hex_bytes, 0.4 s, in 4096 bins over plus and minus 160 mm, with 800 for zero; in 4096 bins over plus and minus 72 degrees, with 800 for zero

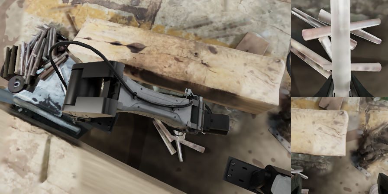R 374 449 144, 11 90 42, 97 0 -23, 86. L 72 713 81, 3 100 6, 96 -2 -28, 19. Camera 862, -9 96 25, 100 10 0

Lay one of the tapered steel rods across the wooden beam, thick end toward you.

575334ABC87F75E6DC580C083EF5CA7FD7BD801FFF
